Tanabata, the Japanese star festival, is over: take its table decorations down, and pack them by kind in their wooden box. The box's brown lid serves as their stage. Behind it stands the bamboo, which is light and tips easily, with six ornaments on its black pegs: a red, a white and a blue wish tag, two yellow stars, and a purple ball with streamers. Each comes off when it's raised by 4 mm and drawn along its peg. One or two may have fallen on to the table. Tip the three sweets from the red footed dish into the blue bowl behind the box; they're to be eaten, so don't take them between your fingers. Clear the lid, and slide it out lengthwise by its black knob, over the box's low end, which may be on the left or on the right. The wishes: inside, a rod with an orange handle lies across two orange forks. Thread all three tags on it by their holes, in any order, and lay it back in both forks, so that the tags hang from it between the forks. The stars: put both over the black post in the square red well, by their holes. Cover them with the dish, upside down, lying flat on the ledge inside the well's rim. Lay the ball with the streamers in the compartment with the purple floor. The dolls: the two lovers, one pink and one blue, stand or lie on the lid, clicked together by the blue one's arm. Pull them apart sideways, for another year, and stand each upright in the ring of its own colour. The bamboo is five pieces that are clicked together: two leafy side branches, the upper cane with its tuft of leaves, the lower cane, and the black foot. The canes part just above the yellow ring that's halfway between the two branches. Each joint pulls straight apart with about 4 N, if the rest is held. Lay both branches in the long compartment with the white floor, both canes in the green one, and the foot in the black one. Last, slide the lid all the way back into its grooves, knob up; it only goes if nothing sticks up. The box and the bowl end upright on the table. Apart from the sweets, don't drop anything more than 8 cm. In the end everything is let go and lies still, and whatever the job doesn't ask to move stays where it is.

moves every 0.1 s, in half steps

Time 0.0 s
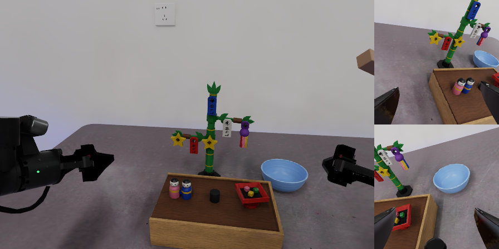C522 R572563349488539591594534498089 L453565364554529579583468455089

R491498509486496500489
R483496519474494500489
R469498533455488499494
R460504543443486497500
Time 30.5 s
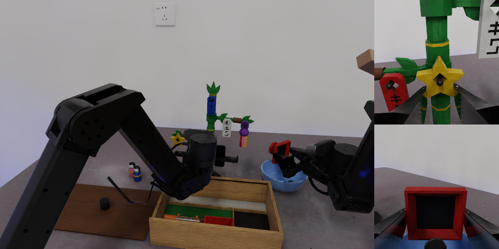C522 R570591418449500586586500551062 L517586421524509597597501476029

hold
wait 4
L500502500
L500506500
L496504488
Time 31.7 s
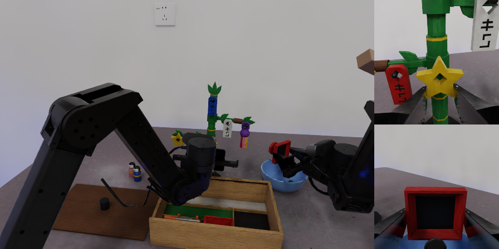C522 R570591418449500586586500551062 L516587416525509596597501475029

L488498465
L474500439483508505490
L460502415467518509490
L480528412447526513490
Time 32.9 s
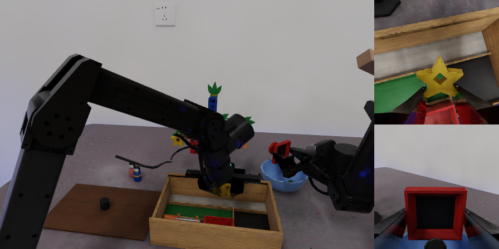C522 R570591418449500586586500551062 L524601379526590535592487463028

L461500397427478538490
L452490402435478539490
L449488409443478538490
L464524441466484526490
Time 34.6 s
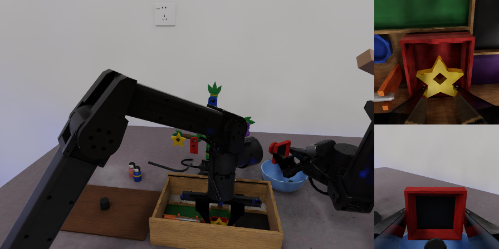C522 R570591418449500586586500551062 L516610358499599489599500483028

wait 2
L500508502
L500516500502498500490
L500522500
L502522502
L500514500
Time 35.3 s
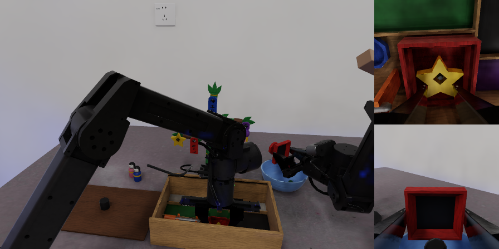C522 R570591418449500586586500551062 L516613359499599490599500484028

L500506500
L502502498500500500514
L502502498500500500507
hold
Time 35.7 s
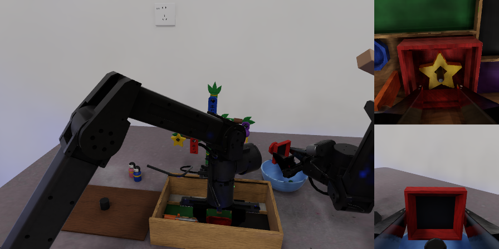C522 R570591418449500586586500551062 L516614359499600490599500484037

hold
hold
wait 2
L500482500
L500464500
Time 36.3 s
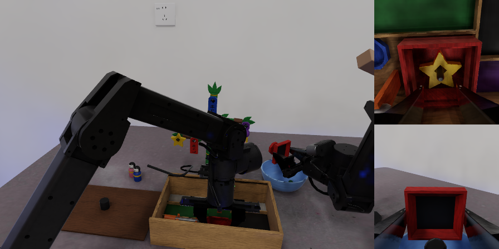C522 R570591418449500586586500551062 L516613359498600490599500484035

L500444500
L500434502
L498440500
L496454499
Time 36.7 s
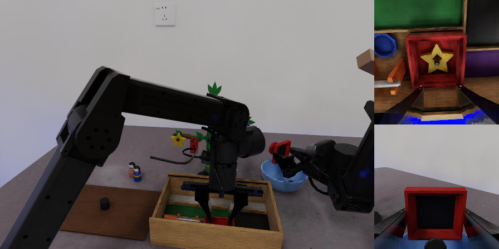C522 R570591418449500586586500551062 L516603359498600491599500484035

L496474499
L498486500
L498492500
L500492502
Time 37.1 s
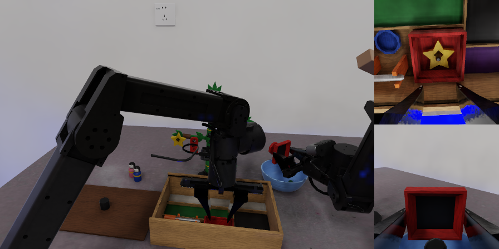C522 R570591418449500586586500551062 L516601359498599490599501484035

L500492502
L500492502
L500494502
L500496502
hold
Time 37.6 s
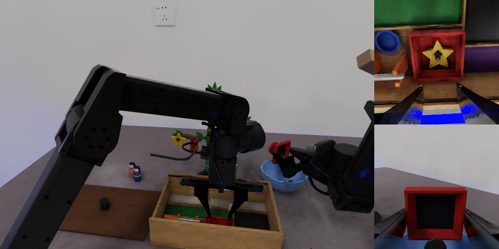C522 R570591418449500586586500551062 L516601359498600490599500484035

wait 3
L500504524509504491506
L499510547519506481506
L495512582537512468500
L491510605552514461500
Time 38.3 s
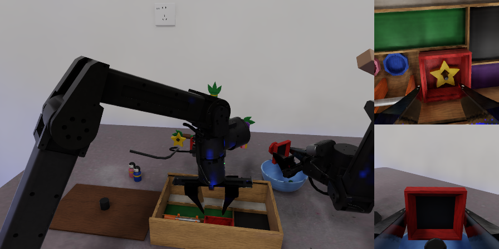C522 R570591418449500586586500551062 L513603368511599504597489480040

L482498614563514462500
L475488611569514463500
L457474600574510468500
L446464594576506471500
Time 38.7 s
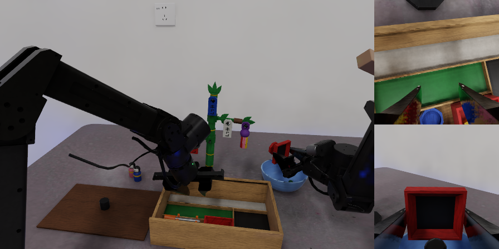C522 R570591418449500586586500551062 L504602385533585540593480468040

L430450578578502479500
L417442564578498483500
L420434557579492487500
L426428556580488491500
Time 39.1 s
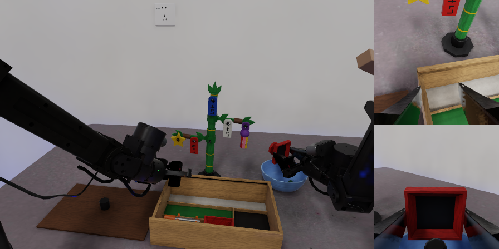C522 R570591418449500586586500551062 L487595396537555575592488463040

L468430578576484494500
L506436598574480494500
L531456592558482493500
L537468579545484493500
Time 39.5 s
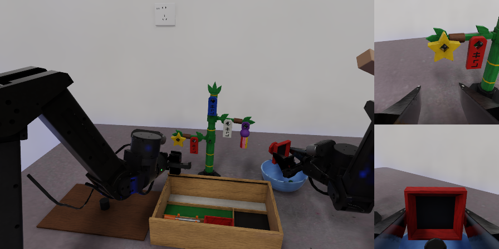C522 R570591418449500586586500551062 L488588413528522594596499472040

L533484555532490495500
L524498537524492496500
L513496518514494498500
L505494505508498499500
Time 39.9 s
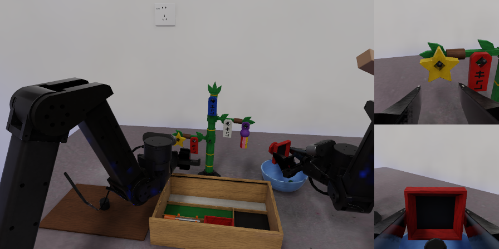C522 R570591418449500586586500551062 L492588420524510597597500476040

L500494500
hold
hold
hold
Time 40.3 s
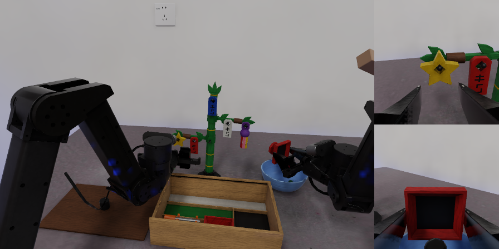C522 R570591418449500586586500551062 L492587420524508597597500476040

hold
hold
hold
hold
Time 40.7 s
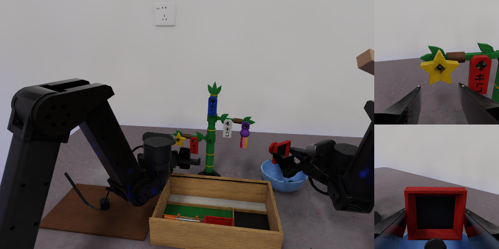C522 R570591418449500586586500551062 L492587420524508597597500476040

L505500517500500502500
L510502535503500504500
L512502535
L510504527
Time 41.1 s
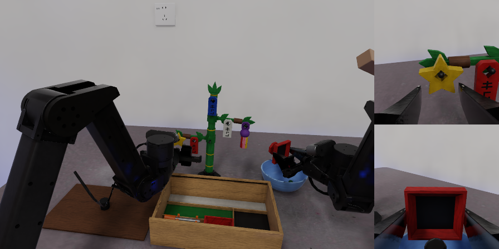C522 R570591418449500586586500551062 L493587425523507597597502477040

L506502515
L503502506
L502502502498502502478
L502500502500502502478
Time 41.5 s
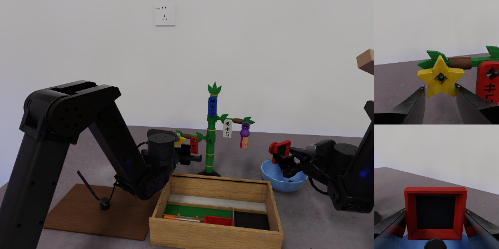C522 R570591418449500586586500551062 L493588426523508597597502476030

L502500502500500500487
L502498502500500500490
L502500500500500500491
L502500500500500500491
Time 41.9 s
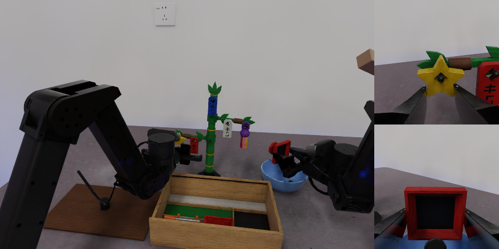C522 R570591418449500586586500551062 L494588427523508597597503476029

L500494500
L500488500
L500488500
L500490500
L500494500
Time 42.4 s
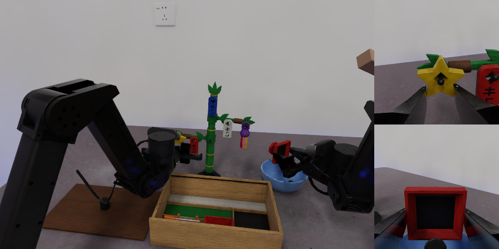C522 R570591418449500586586500551062 L494587427523508597597503476029

L500496500
L500494500
L500496500
hold
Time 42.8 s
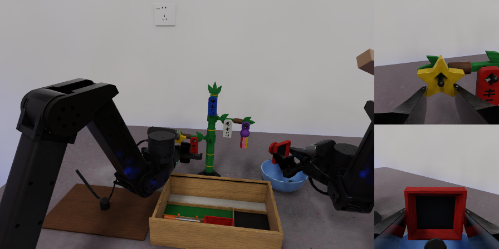C522 R570591418449500586586500551062 L494586427523508597597503476029

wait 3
L500504500
L496504490
L495504479
L494504473
L492500473
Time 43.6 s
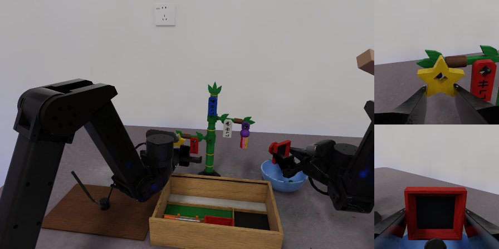C522 R570591418449500586586500551062 L493587423524508597597503476029

L489500471
L489500471
L515490457490504500490
L542484445478510500490
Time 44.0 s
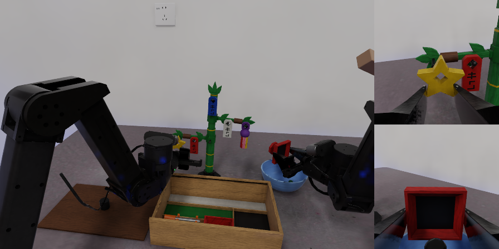C522 R570591418449500586586500551062 L495585416526511596596502473029

L566480418462516500490
L569486402448518506490
L572514407435520512490
L570548422428518518490
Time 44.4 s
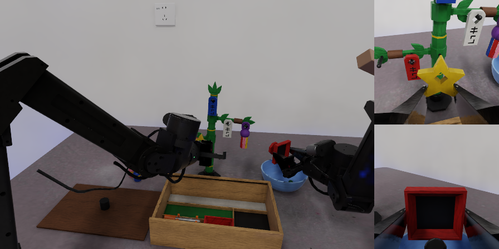C522 R570591418449500586586500551062 L510580400538539584592494461029

L560582432422514521490
L552590435421510523490
L531584430421500525490
L518570420423496525490
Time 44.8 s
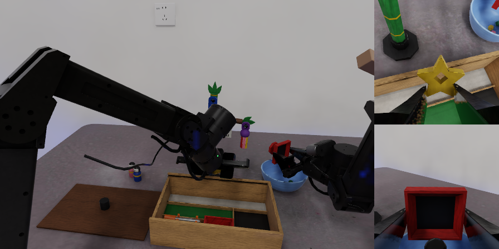C522 R570591418449500586586500551062 L521593388535578552591486461029

L500554411426490528490
L489542407426486530490
L474526399428480534490
L465514396431476537490
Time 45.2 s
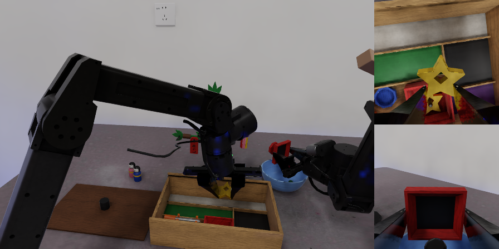C522 R570591418449500586586500551062 L521597371517598514596487475029

L461512407443476538490
L459516420453478536490
L470540452472486525490
L482562477486492512490
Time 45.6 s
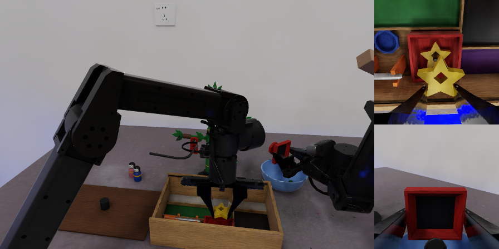C522 R570591418449500586586500551062 L517602359500600490599499487028

L493564493497496505490
L498554500
L498530502
L496516501
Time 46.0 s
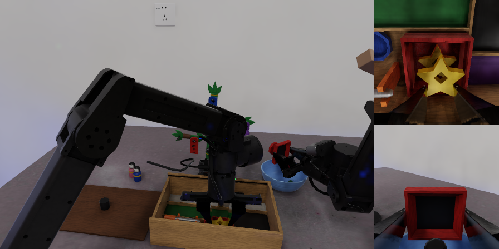C522 R570591418449500586586500551062 L517609358500599490599498488028

L494506499
L494506499
L494506499
L494504499
L494504499
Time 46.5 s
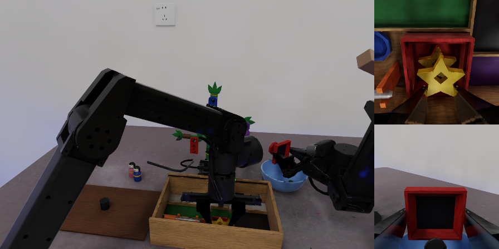C522 R570591418449500586586500551062 L517610358500599490599499488028

L494504499
L496502501
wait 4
L500506500
L500514500500500502490
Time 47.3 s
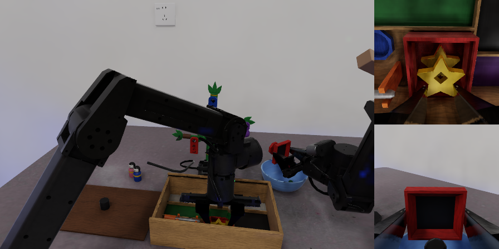C522 R570591418449500586586500551062 L516611358499599490599500488028

L500520502
L502522500
L502514498
L501506496
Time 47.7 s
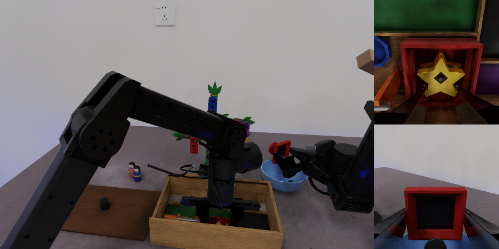C522 R570591418449500586586500551062 L516613359498600491599500488028

L499504494498500500514
L499504494498500500507
L499504494
L499502494
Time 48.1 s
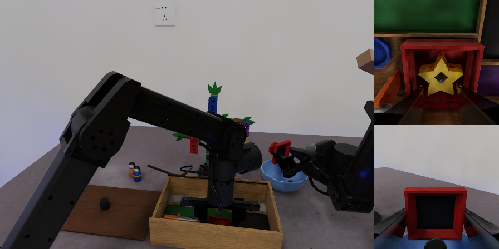C522 R570591418449500586586500551062 L516614359498600491599501488036

L499500494
L499500494
L499500494
L499482496
L500464498
L500446498
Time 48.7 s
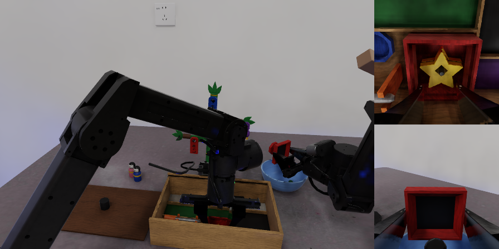C522 R570591418449500586586500551062 L516610358497599489599501488035

L501436504
L501440508
L502450510
L501472508
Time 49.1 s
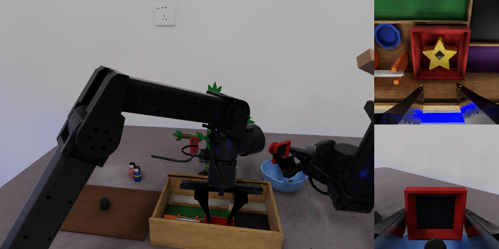C522 R570591418449500586586500551062 L516602358497599488599502488035

L502486510
L504492510506500497500
L504492512506500497500
L504492512506500497500
L504492512506500497500
L504492510506500497500
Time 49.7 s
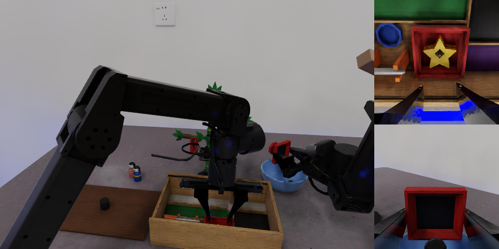C522 R570591418449500586586500551062 L516601358497599488599501488035

L504494510
L501498506
hold
hold
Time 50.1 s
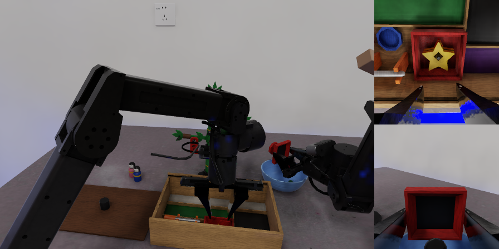C522 R570591418449500586586500551062 L516600359498599490599501488035

hold
hold
L493484517498492488517
L485468535498484476517
L481448558499474458510
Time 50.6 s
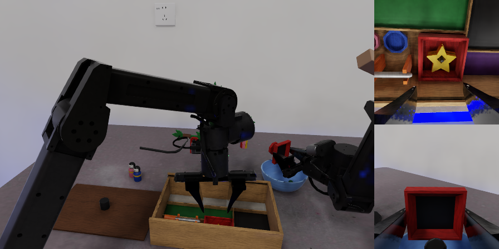C522 R570591418449500586586500551062 L513596363509599490600491496051

L477442571499470445500
R479488485500494500490 L498454575502470437500
R458478468500488500490 L522470575506472434500
R428462445502478500490 L546490572509474432500
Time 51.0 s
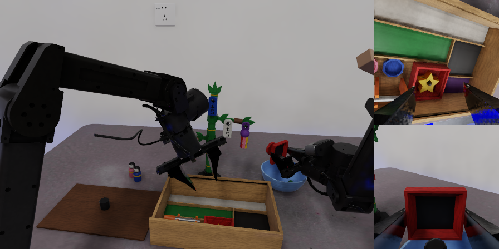C522 R566588414445501584584500555062 L511590377545589498588456517051

R411456427502472500490 L558496574511476429500
R403456416500468500490 L555486566512480425500
R403460412500466500490 L544474560514484423500
R399468413500466500490 L525454541516492422500
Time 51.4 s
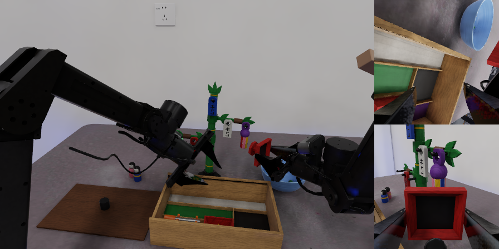C522 R548580399429500571571500571062 L517591388578562512558422524051

R395474416500466500490 L508444525520498422500
R394478422500466500490 L483432497524508425500
R395480428500468500490 L466424475527514429500
R409486438500472500490 L458426454527518441500
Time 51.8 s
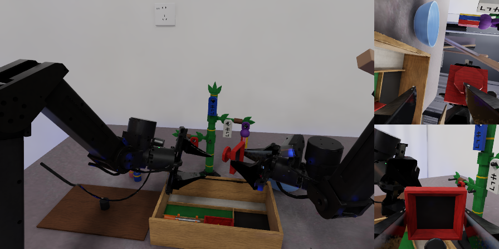C522 R527576384416500554554500584062 L512583387596522516520403514051

R424488445500476498490 L457436444527518453500
R449492460500482498490 L467450449523516468500
R462492468500486500490 L475462457519514477500
R481496481500494500490 L488478474512510488500
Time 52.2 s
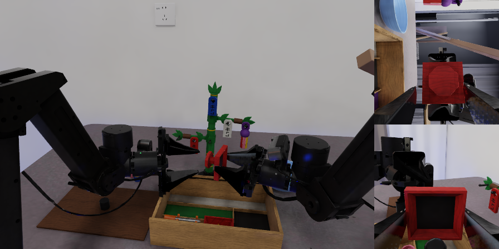C522 R518575377410500544544500590062 L506576380599502510501400503051

R491496491 L496488486507506495500
L501494492504504497500
L501494492
L501494494
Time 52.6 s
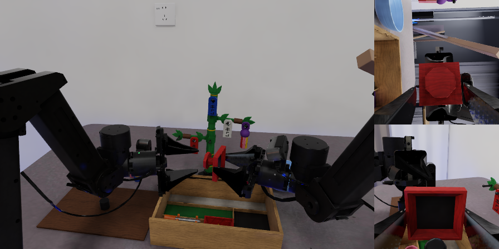C522 R517575376410500543543501590062 L506575379600500509500400502051

L501496494
L501498494
L499498496
hold
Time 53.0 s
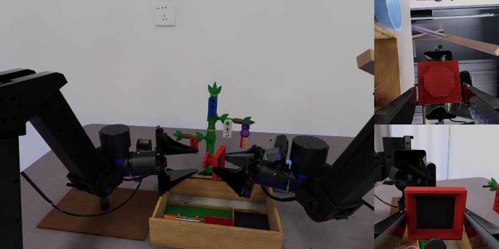C522 R517575376410500543543500590062 L506575379600500508500400501051

hold
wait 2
L521500503
L539500506502502502500
L540500508
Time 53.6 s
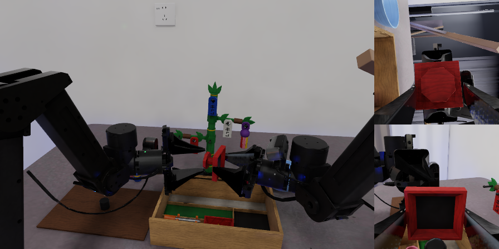C522 R517575376410500543543500590062 L510574378600500506500400500051

L528504508
L515504508498496500475
L507504505498498500475
L503502506500498500486
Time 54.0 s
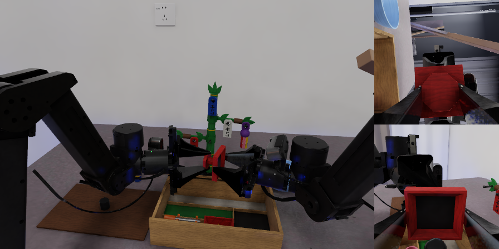C522 R517575376410500543543500590062 L513575379600500506500400500038

L503500504500498500490
L503500504500498500490
L503500504500498500490
R500500500500500500515 L503500504
R500500500500500500515 L503500504
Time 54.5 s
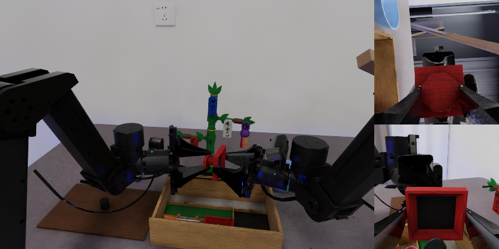C522 R517575376410500543543500590070 L513575379600500507500400500038

R500500498500498500510
hold
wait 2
R521502491
R540502481
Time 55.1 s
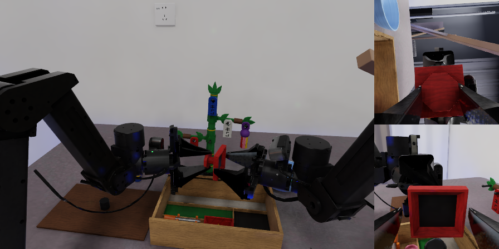C522 R519575375410500543543500590075 L513575379600500507500400500038

R541502479
R533500480
R518500487
R507500495
